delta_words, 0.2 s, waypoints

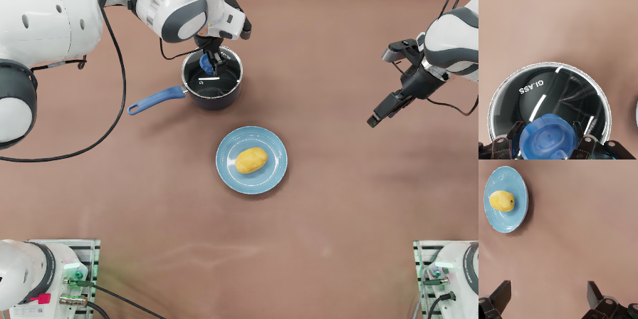R 332 865 391, -41 86 -29, 70 50 50, 86. L -82 922 585, 0 100 -1, 46 -1 -89, 60. Camera 1049, -1 95 32, 100 1 0

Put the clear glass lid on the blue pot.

R right 0 tipaway 0 open 1 L left 1 down 6 near 1 tipaway 0 close 40
